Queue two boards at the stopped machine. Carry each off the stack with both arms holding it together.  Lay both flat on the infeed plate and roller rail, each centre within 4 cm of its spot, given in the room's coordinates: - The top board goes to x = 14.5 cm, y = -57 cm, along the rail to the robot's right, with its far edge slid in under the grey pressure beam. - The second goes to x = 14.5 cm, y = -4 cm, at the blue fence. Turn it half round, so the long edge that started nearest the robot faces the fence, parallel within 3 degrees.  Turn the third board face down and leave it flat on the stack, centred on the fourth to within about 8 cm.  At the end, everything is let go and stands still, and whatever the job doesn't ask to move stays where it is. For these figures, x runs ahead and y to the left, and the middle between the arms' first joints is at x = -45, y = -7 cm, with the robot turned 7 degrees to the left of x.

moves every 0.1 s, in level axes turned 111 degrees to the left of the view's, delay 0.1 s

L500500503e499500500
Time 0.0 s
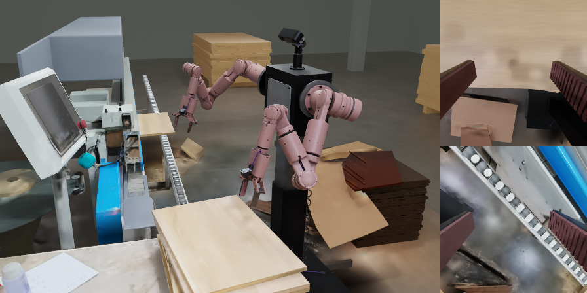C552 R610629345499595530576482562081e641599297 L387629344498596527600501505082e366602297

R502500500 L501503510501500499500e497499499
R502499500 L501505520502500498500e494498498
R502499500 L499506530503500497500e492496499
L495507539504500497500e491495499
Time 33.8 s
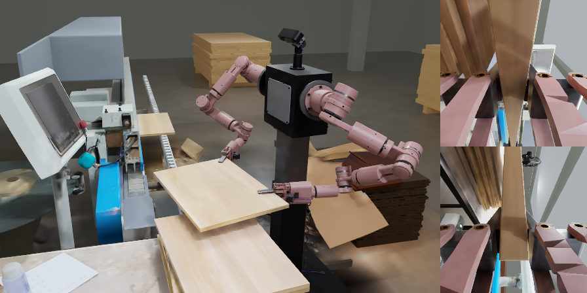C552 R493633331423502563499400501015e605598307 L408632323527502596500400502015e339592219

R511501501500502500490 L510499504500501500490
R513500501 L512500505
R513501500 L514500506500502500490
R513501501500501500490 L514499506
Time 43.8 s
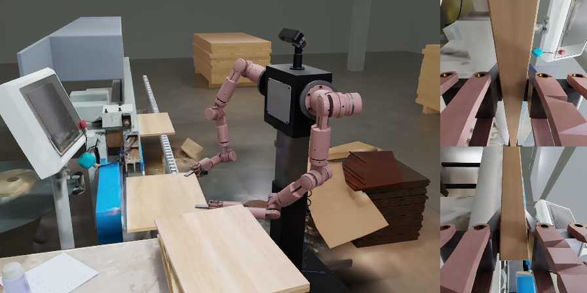C552 R559674354438499579500400499015e623611286 L475674366547500588500400500015e402623270

L501502500
hold
R501502500
hold
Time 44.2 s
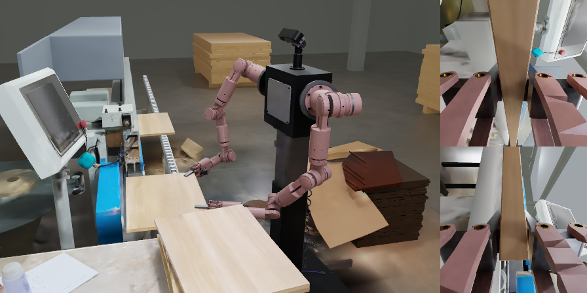C552 R559674354438499579500400499015e623611286 L475674366547499588500400499015e402623271

hold
L500501500500500500530
L500500500500500500530
L500500500500500500525
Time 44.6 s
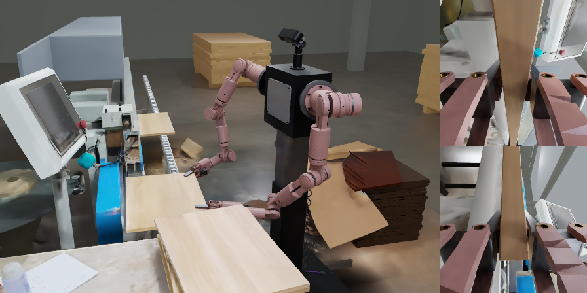C552 R559674354438499579500400499015e622611286 L475674366547500588500400500028e402623271

L499500500500500500507
hold
hold
hold
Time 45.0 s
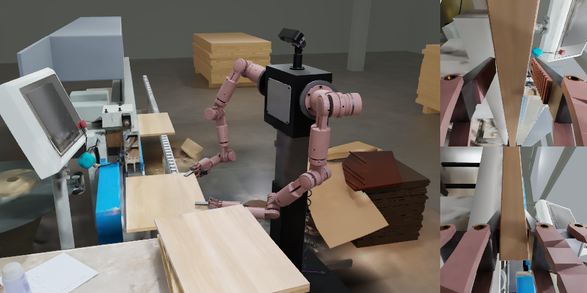C552 R559674354438499579500400499015e623611286 L476674366547500588499400500043e402623270

R506501499 L498499495499500501500
R512501498 L495499490
R515501498500501500490 L492500488498500501500
R515501497 L493500488497500501500
R514501497 L492500487497500501500
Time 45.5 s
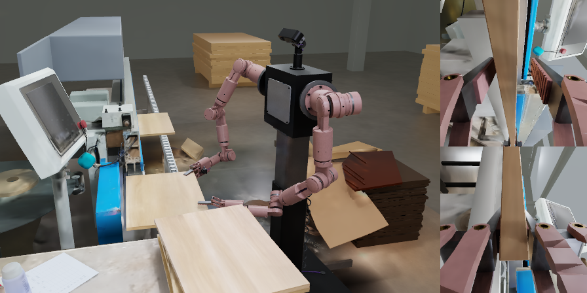C552 R563674353439499579500400499015e624611286 L475673362548502588501400502043e396624266

R513501498500500500490 L493500489
R513501498 L493500489498500501500
R514501498 L494499488
R515501498 L493499488497500501500
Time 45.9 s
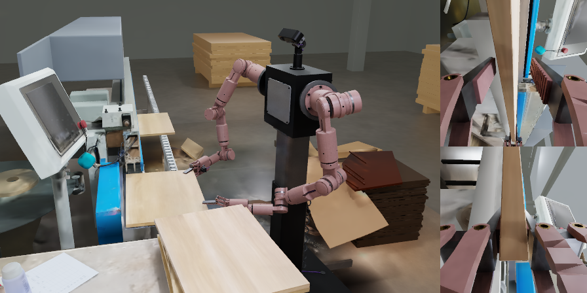C552 R569674353439499579500400499015e627611285 L472672358548505588503400504043e389625260

R514502497 L493499488497500501500e488500480
R514502497 L492498488498500501500
R513501498 L493500489498500501500
R513501498 L495495492497500501512
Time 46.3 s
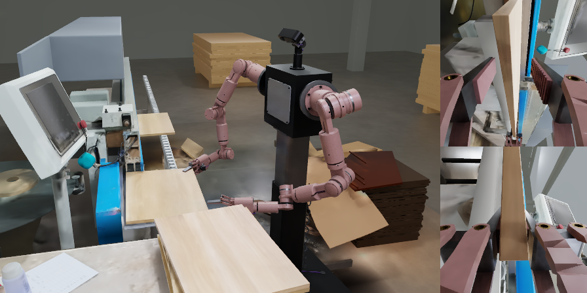C552 R574674352439499579500400498015e629611283 L469672353548509587504400508043e385625252

R514502498 L497491494496500502511
R514502498 L496490495496499501508
R514501497 L496490494496499501500
R515501498 L496490494496500502500
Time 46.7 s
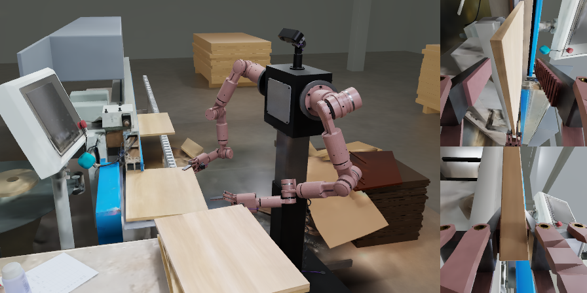C552 R580674351439499579500400498015e630611282 L468668350547515587508401513053e382624245

R513501498 L496491495496500501500
R513501497 L497490498496499501515
R514501498 L498488499496499501515
R515502498 L498486500496500501510
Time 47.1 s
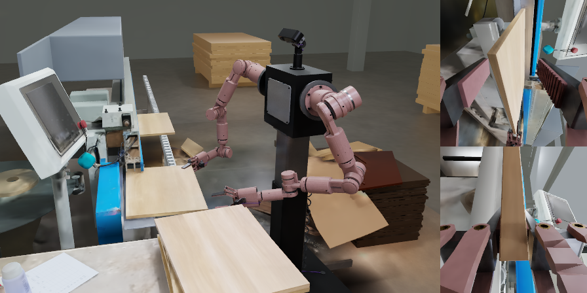C552 R585674350439499579500400499015e632611280 L467664349547521586511402518062e381623238

R514501498 L499487500496500501500
R514501497 L500487500496500501500
R512501498 L502488500497500501500
R512501498 L501487500497500502514
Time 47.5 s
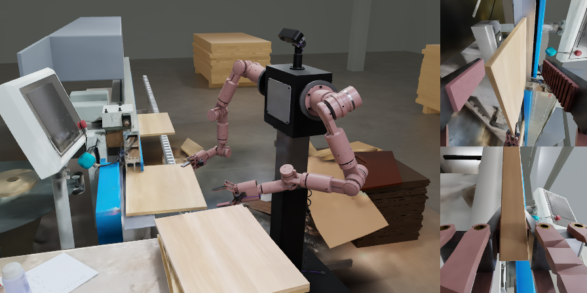C552 R591674349439499579500400499015e633612278 L466659348545527585513404524067e376623241

R514501497e494507488 L500486500496500502514
R514501497e491509485 L501486500497501501510
R514501498e488510484 L501486500497501502500
R515501498e487510485 L501486500496500502500
